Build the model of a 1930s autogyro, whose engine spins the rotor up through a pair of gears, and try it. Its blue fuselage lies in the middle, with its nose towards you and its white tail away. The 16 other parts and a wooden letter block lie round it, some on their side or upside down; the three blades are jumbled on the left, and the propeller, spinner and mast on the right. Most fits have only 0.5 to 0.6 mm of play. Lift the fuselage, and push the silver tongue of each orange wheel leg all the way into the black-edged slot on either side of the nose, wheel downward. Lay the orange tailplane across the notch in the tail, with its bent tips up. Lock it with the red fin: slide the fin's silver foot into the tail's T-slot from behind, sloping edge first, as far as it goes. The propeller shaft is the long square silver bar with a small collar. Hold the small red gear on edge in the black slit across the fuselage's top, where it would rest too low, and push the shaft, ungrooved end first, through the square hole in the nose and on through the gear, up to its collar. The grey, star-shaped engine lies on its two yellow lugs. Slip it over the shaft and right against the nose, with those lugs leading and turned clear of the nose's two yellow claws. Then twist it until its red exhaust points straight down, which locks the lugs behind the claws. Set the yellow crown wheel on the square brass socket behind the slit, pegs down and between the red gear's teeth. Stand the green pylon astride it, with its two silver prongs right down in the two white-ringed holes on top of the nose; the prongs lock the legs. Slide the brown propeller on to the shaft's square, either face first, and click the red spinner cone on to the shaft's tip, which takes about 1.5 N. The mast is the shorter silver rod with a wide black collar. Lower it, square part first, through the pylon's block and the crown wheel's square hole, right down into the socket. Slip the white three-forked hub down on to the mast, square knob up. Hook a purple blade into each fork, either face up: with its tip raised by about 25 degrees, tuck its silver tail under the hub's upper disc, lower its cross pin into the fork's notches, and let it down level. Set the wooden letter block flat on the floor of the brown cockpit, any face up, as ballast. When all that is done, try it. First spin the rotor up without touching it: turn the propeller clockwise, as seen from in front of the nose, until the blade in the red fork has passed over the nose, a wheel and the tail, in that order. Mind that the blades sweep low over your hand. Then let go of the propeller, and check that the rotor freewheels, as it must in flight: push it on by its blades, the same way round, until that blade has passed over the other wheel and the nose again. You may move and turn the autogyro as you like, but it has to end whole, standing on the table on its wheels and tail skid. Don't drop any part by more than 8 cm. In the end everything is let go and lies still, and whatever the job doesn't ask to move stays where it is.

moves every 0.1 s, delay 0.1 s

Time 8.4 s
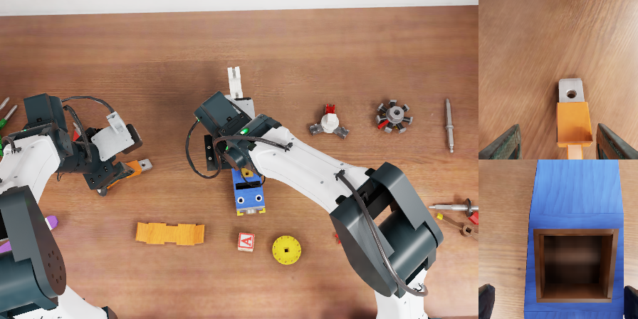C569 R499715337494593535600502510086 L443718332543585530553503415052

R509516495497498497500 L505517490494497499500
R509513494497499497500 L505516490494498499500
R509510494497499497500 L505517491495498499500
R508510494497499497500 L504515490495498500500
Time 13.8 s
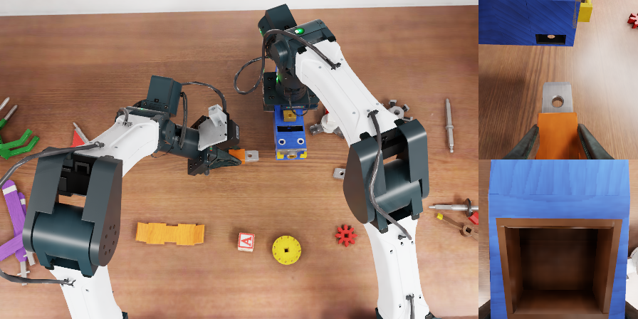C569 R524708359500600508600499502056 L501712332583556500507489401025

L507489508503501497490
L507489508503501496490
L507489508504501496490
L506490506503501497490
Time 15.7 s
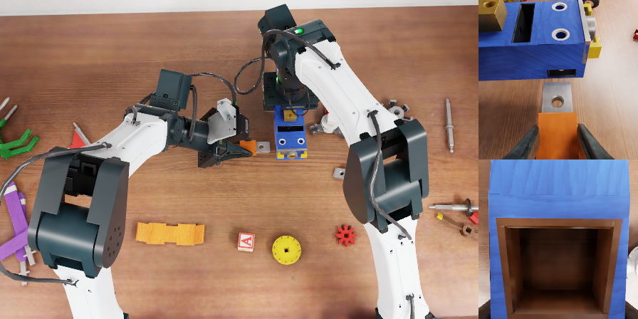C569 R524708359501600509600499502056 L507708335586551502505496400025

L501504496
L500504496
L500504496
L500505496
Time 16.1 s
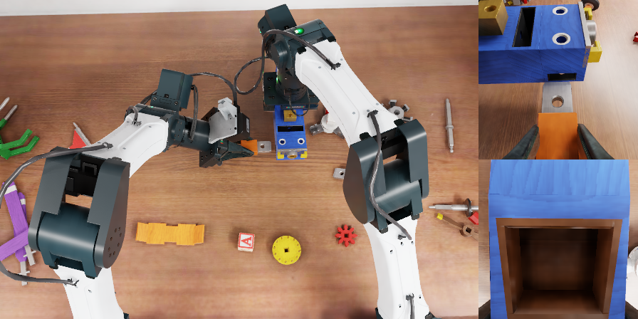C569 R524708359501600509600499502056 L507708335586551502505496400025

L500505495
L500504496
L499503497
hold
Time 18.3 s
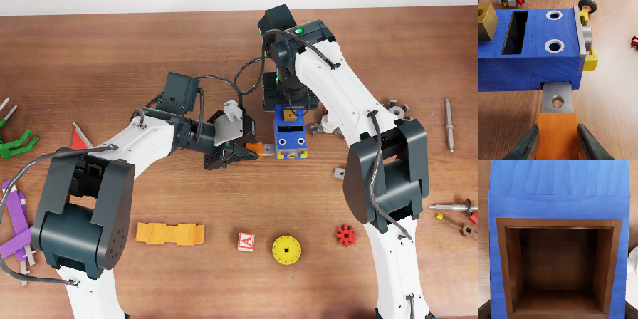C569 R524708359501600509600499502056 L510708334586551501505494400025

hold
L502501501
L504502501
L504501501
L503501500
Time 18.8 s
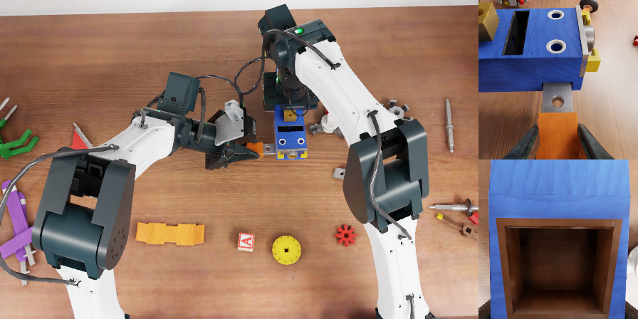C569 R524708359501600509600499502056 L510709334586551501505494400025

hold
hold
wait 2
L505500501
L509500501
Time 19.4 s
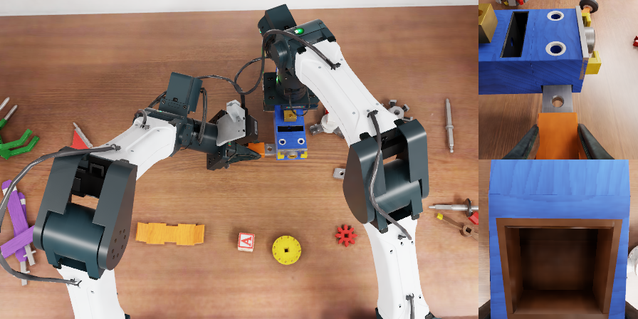C569 R524708359501600508600499502056 L511709334586551501505494400025

L511500500
L511500501
L509500501
L508500501
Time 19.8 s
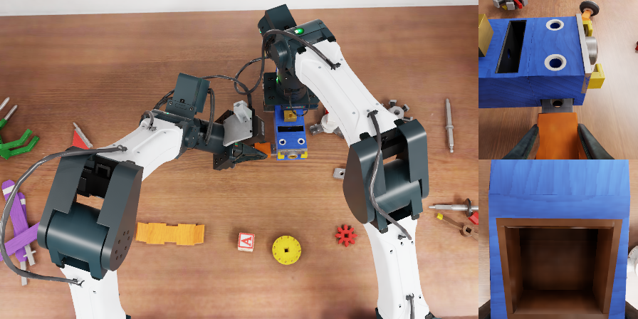C569 R524708358501600508600499502056 L514709334586551501505495400025

L509500501
L510500501
L507500501
L504500501
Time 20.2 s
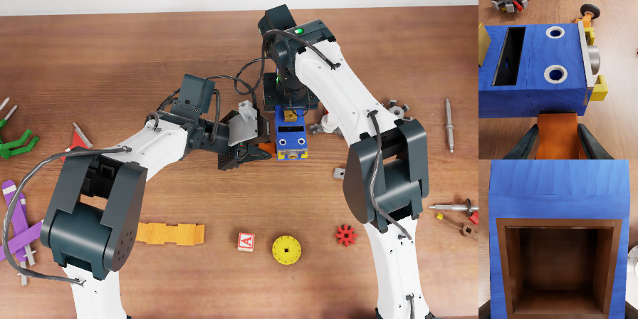C569 R524708358501600508600498503056 L516709334586551502505495400025

L503500501
L503500501
L502500501
L501500501
hold
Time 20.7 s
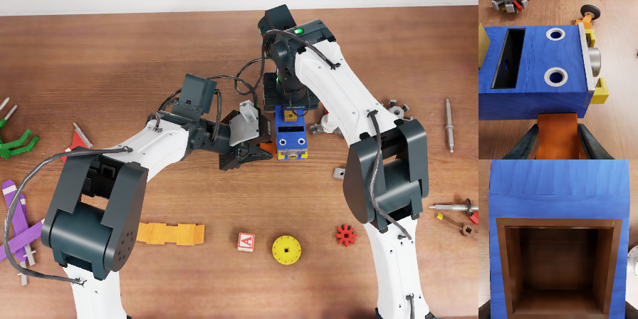C569 R524708358502600508600498503056 L517709334586551502505494400026

hold
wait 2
R500500500500500501527
R500500500500500501527
R500500500500500500523
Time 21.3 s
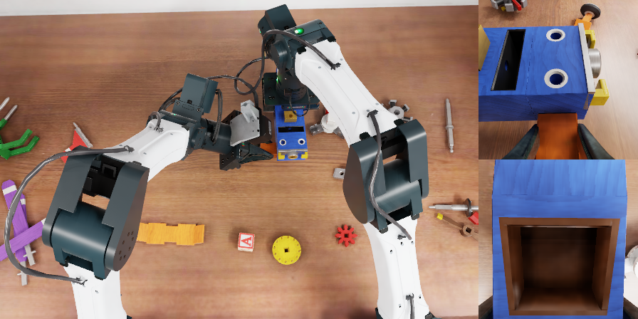C569 R524708359501600509600499503081 L517711334585553501505494400026

L500492502
R502500499 L500492502
R502501498 L500492502
R502501498 L500492502
R502494497 L500492501
R502487496 L501492501
R502474496 L502493500
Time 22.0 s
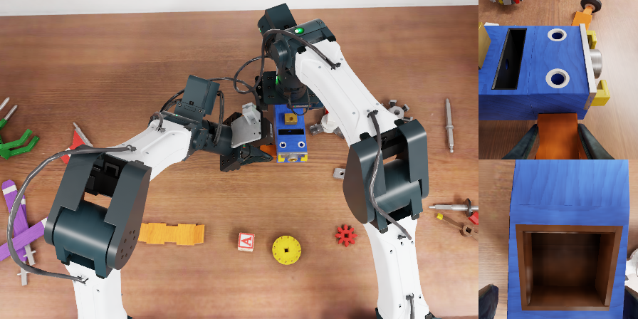C569 R524708359500600508600499503082 L517711334585553501505494400026

R501465497 L501493500
R504466494502498500500 L501494500
R508472490502497500500 L501495500
R513478484501496500500 L501495500
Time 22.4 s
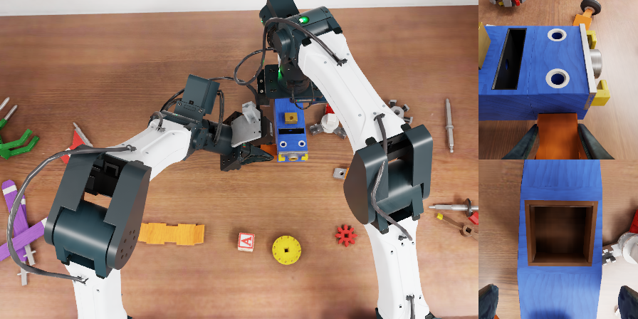C569 R525699357501600508600499503082 L517710334585552501505493400026

R517482479500495500500 L500496500
R518487476499494499500 L500496501
R519489479500494500500 L500497501
R520489480500494500496 L500497501
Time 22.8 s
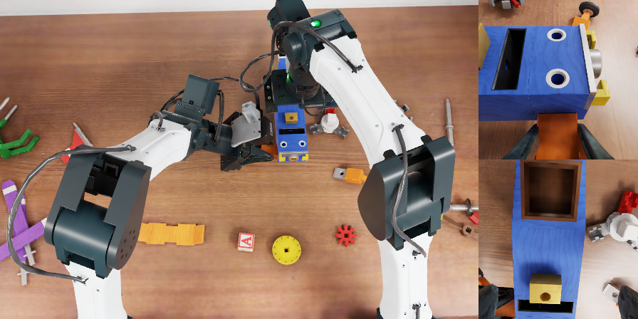C569 R528693350501600509600499508082 L517710334586552500505493400026

R522488479500494500500 L500497501
R523487477500492500495 L500497501
R524487474500491501500 L500497501
R527486471500489501500 L500497501
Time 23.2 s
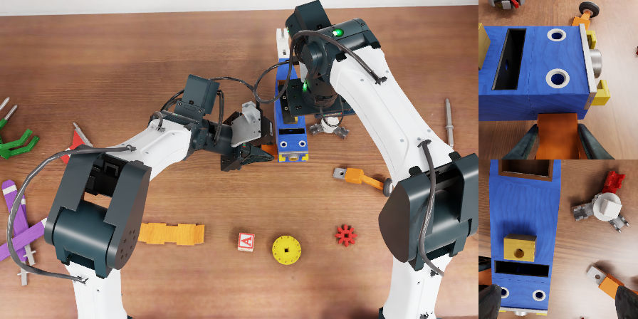C569 R534689344501600509599498513077 L517710334586552500505493400026

R529486469500488501500 L500498501
R523490475500489501500
R523491475500488501492
R524493471499486500492
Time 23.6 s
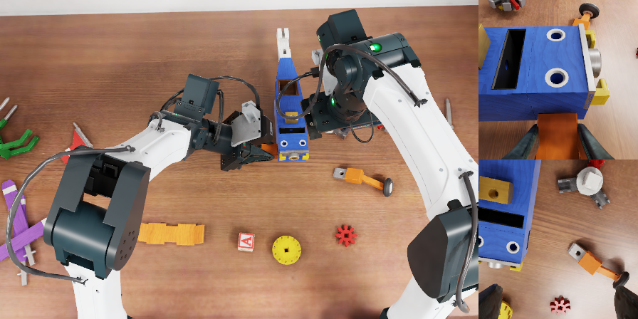C569 R542684335499599510597499522075 L517709334586551501505493400026

R528492467499485500500
R521493475500488501500
R521495473499485501494
R524498469498483500494
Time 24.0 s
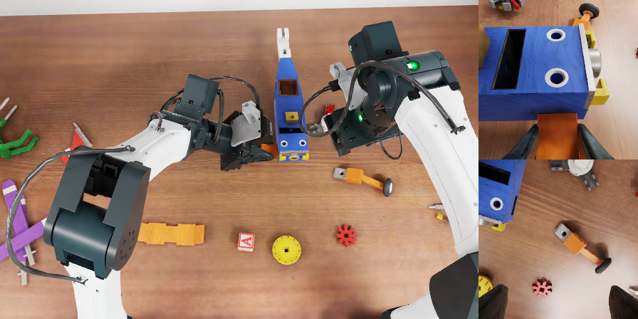C569 R551679327497599513594499534067 L517709334586551501505493400026

R527498465497481500500
R528498466498477501493
R527502467499474501493
R523510472498471501491
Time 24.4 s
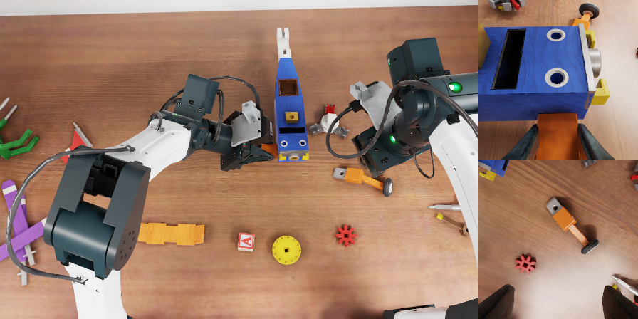C569 R561677318495599512587499550058 L517709334586551501505493400026

R519515476498469502494
R511523486498468502500
R506528493499467502500
R499534504499467503500
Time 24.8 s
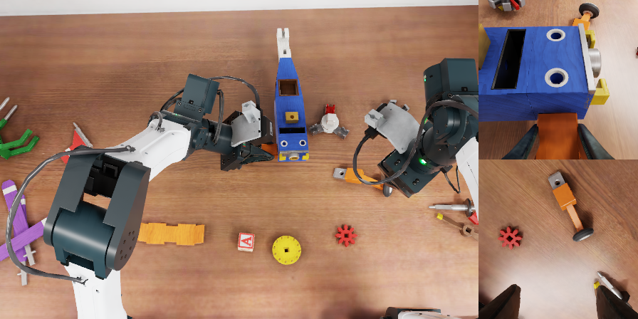C569 R566681314492599510573499569053 L517709334586551501505493400026

R495540509499469503500
R490545514497473503500
R488545513495477502500
R487539511495482502500
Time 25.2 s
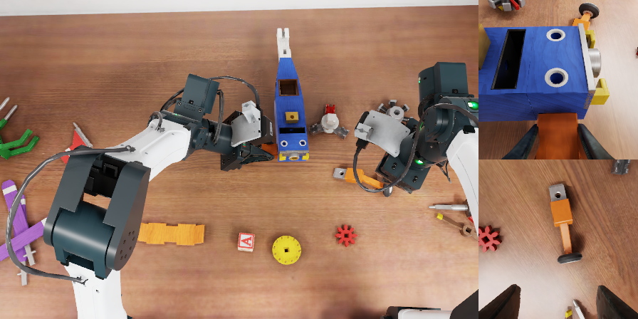C569 R566690319488599511551497586053 L517709334586551501505493400026

R487534507495485502500
R489530502495489503500
R491528498496493503500
R492526495495495502500
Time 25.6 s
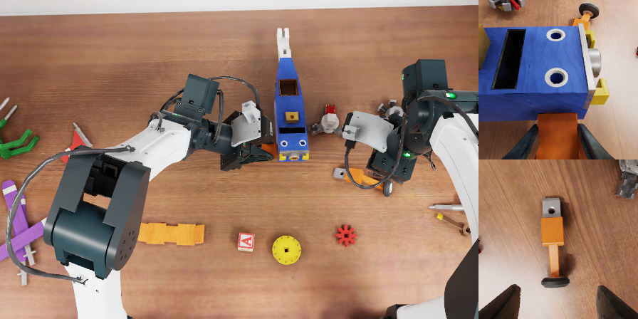C569 R563699325487599510539496592053 L517709334586551501505494400026

R492524494495496502500
R493523494495497502500
R494522493495497502500
R494522493495497502500
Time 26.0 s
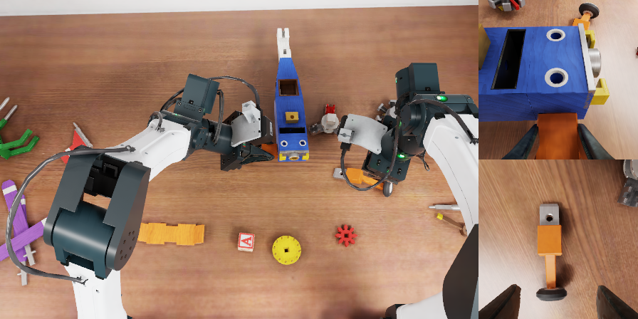C569 R562702325486599510537496593053 L517709334586551501505494400026

R494522493494497502500
R494520492494498502500
R495517492495498502500
R495514492495498502500
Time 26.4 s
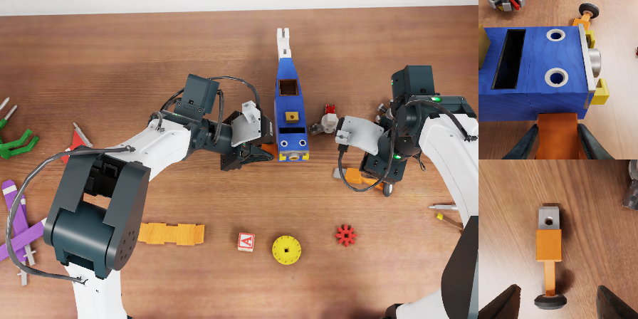C569 R562705326486599509536496593053 L517709334586551501505494400026

R496513492495498502500
R495513492495498502500
R495513492495498502500
R496511492496499502500
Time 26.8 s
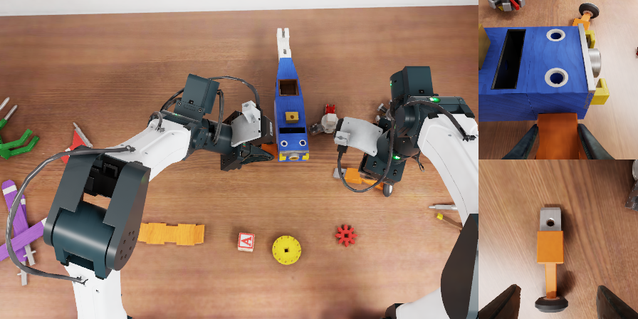C569 R561706325486599507536498593053 L517709334586551501505494400026

R498506496
R499502499
hold
hold
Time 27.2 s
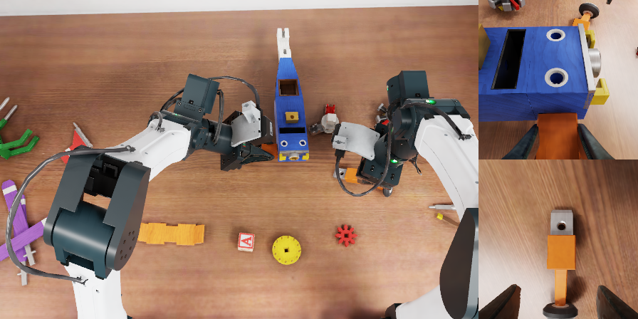C569 R561708324484599505535501594053 L517709334586551501505494400026

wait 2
R500510501
R499519502
R499517499
R498516498499500499500
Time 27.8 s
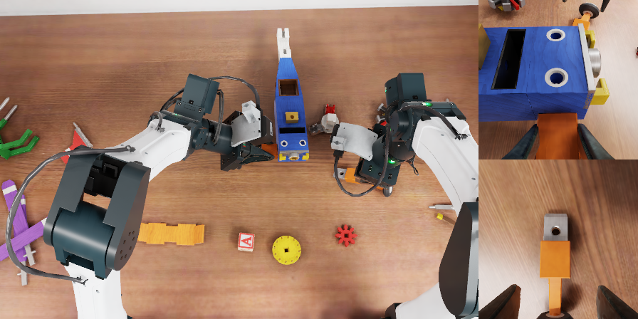C569 R560712325484599505535501594053 L517709334586551501505494400026

R497514501
R497515500
R499514498
R499511499
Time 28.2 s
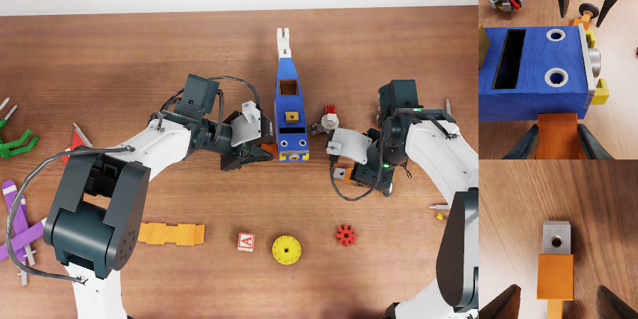C569 R559717325484599506534500594053 L517709334586551501505494400026

R499509499
R499509499
R500509499
R500509499
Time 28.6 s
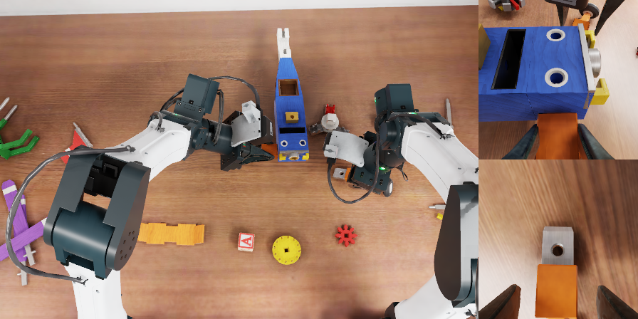C569 R559720325484599506533500594053 L517709334586551501505494400026

R500506499
R500503499
hold
hold
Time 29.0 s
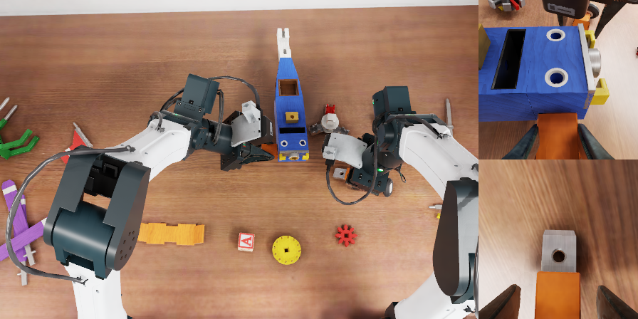C569 R559721325484599506533500594053 L517709334586551501505494400026

hold
hold
hold
R501501500500501499460
R501501500500500499460
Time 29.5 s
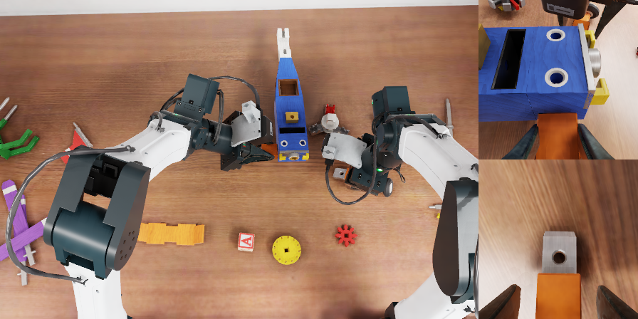C569 R558721325484599506534500594042 L517709334586551501505494400026

R501501499500500499469
R501501499500500499475
R501501499500500499475
R501501499500500499475
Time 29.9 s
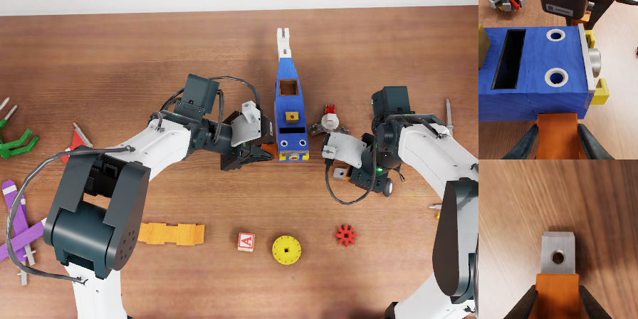C569 R558721325484599506535500594026 L517709334586551501505494400026

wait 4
R501494499
R501487499
R500480501500499501490
R499472504501498502490
R497466513504495507490
R495460521508492511490
R491459524509489516490
